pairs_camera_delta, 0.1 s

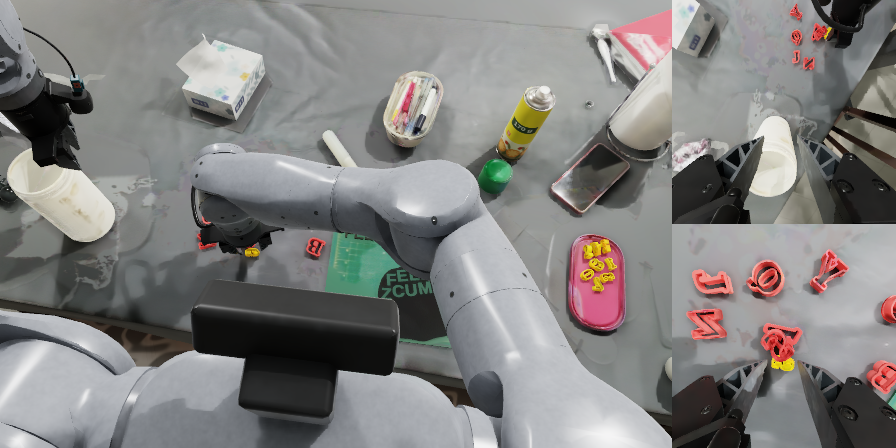R -161 48 915, 1 42 91, 98 -19 8, 35. L -409 -104 751, 0 43 90, 28 87 -41, 39. Camera 864, 0 -43 -90

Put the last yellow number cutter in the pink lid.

R: position x=+1 y=+2 z=+0 rotation rx=-0.4 ry=+0.1 rz=+0.4 grip=-5 | L: position x=+0 y=+0 z=+0 grip=-1
